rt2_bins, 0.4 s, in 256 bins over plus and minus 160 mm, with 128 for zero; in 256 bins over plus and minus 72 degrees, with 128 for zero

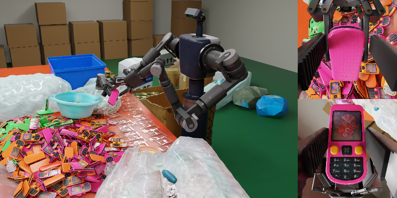R 581 80 296, 1 100 -10, -75 -6 -66, 44. L 557 76 322, 55 -59 -59, -75 -5 -66, 53. Camera 946 1676 875, -32 -88 -34, -94 34 0

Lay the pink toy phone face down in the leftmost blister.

0 128 128 127 128 128 128 145 128 128 129 128 128 128 158
